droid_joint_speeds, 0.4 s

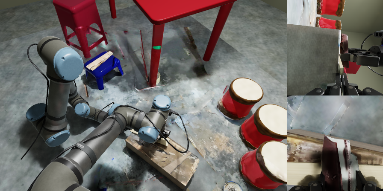R joints -54 -104 -104 -65 91 0, 509 -93 128, -2 -2 -100, 58 -81 0, 51. L joints -73 -120 -153 -62 -19 -302, 416 27 97, 57 -81 16, 1 20 98, 5. Camera 260 -400 1034, 29 51 -81, 87 -49 0

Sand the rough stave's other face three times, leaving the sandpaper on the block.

[-0.03, -0.01, 0.01, -0.01, 0.00, -0.03, 0.87, 0.00, 0.00, 0.00, 0.00, 0.00, 0.00, 1.00]
